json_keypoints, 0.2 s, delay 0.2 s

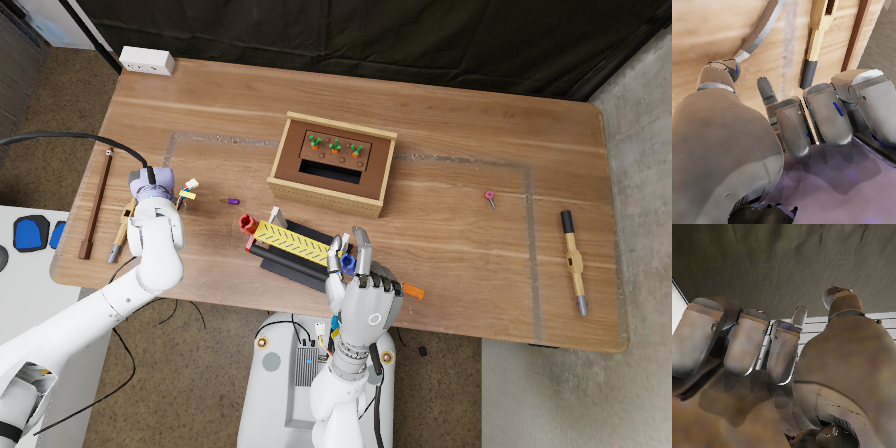R 468 -53 339, 96 20 -22, -30 69 -66, 25, tips -62 -143 230, -58 -176 230, -30 -142 132, -10 -145 128, 10 -152 121. L 586 379 66, -20 24 -95, 74 67 2, 23, tips -55 156 214, -53 188 216, -24 158 120, -4 160 116, 15 166 107. Camera 337 -46 882, 26 2 -96, 8 -100 0
{"right": {"points": [353.4, -77.4, 365.0, 474.7, -68.9, 353.7, 461.4, -37.6, 324.1], "thumb": [-62.3, -142.7, 229.7], "index": [-58.3, -176.0, 230.0], "middle": [-30.1, -141.9, 132.0], "ring": [-9.5, -144.8, 128.3], "little": [9.7, -151.8, 120.8]}, "left": {"points": [609.7, 350.0, 179.7, 602.1, 393.7, 66.1, 570.1, 364.8, 65.3], "thumb": [-54.6, 156.0, 214.2], "index": [-53.2, 188.2, 215.7], "middle": [-24.4, 157.6, 119.7], "ring": [-3.6, 159.5, 116.1], "little": [15.4, 165.6, 107.5]}}

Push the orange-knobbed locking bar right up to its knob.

{"right": {"points": [353.5, -77.3, 365.1, 475.1, -69.7, 354.4, 461.1, -36.8, 323.3], "thumb": [-62.0, -143.3, 229.6], "index": [-58.1, -175.5, 229.8], "ring": [-9.5, -144.7, 128.4], "little": [9.7, -151.9, 120.7]}, "left": {"points": [574.1, 385.2, 176.0, 588.3, 417.1, 59.0, 556.7, 384.8, 55.1], "thumb": [-54.6, 156.1, 214.2], "index": [-53.1, 188.1, 215.7], "ring": [-3.6, 159.6, 116.0]}}
